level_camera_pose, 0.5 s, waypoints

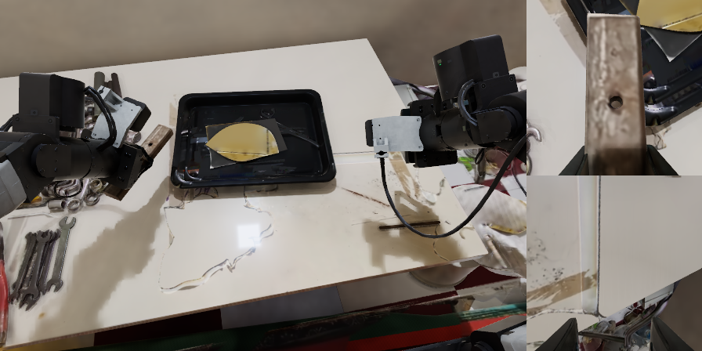R 257 448 361, -7 83 56, -12 -56 82, 40. L -216 472 328, 25 80 55, 91 0 -41, 30. Camera 614, 1 85 53, 100 -1 0
R564612340493583556488444582040 L446618332525580555591500459030

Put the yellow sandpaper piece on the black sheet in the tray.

R565611340491583555487444582040 L465618348543578546573499432000
